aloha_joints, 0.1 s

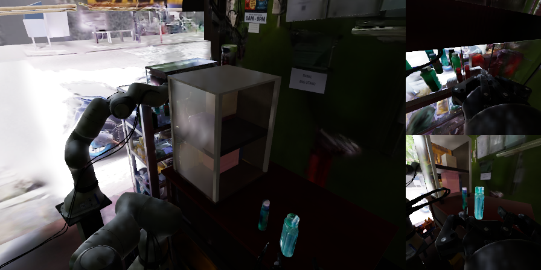R joints 21 -77 -92 -105 12 90 86, 163 -773 72, 82 57 0, 57 -82 0, 87. L joints -22 35 -7 -76 82 96 71, 766 195 85, 50 83 -25, 86 -51 0, 0. Camera -330 -889 677, 64 61 -46, 69 -72 0
[-0.388, 0.613, -0.123, -1.335, 1.425, 1.679, 1.231, 0.00, 0.360, -1.340, -1.612, -1.839, 0.214, 1.571, 1.495, 0.99]

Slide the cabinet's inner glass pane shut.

[-0.388, 0.611, -0.120, -1.335, 1.432, 1.680, 1.238, 0.00, 0.360, -1.340, -1.612, -1.839, 0.215, 1.571, 1.495, 1.00]
